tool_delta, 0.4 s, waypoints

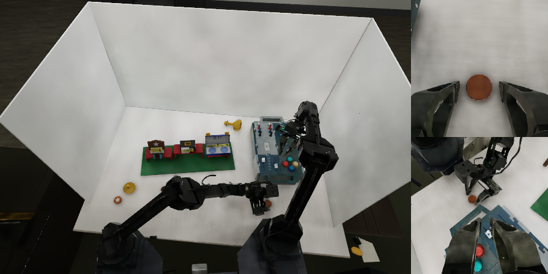R 336 840 501, -40 71 -58, -75 12 65, 13. L 294 1046 358, 65 76 -2, -3 0 -100, 54. Camera 1059, 0 82 57, 100 -1 0

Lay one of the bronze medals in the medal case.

R500500500500500500499 L500500500500500500460
